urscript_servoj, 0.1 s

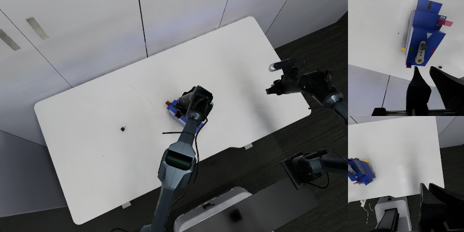R joints -8 80 -48 0 42 -1, 300 -343 277, 31 -5 -95, -11 -99 2, 16. L joints -45 145 -122 23 68 95, 420 -3 156, 28 18 -94, -54 84 0, 31. Camera 132 192 1229, 23 -13 -96, -43 -90 2
servoj([-0.1389, 1.3987, -0.8408, -0.0004, 0.7371, -0.0141]) # right
rq_move(214) # right
servoj([-0.7854, 2.5320, -2.1380, 0.4041, 1.1850, 1.6540]) # left
rq_move(176) # left

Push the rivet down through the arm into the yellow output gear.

rq_move(211) # right
servoj([-0.7917, 2.5229, -2.1308, 0.3924, 1.1836, 1.6605]) # left
rq_move(179) # left
